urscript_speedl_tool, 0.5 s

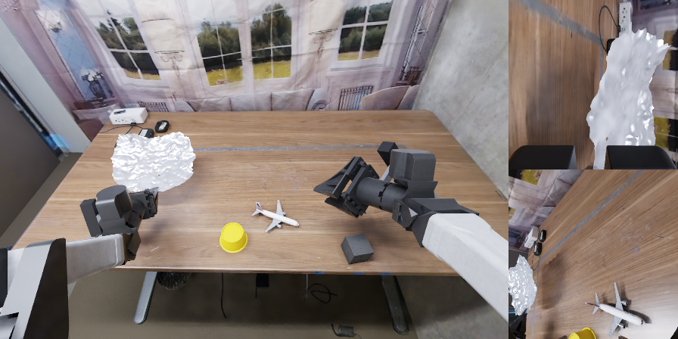R 159 470 356, -49 50 72, 64 76 -9, 50. L -295 547 442, -23 39 89, -2 -92 40, 2. Camera 645, -1 73 69, 100 2 0

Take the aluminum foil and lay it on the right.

speedl(in_tool([-0.019, -0.011, 0.042, 0.20, -0.04, 0.26]), a=5) # right
rq_move(82) # right
speedl(in_tool([-0.138, 0.020, -0.045, 0.12, -0.54, 0.33]), a=5) # left
rq_move(255) # left
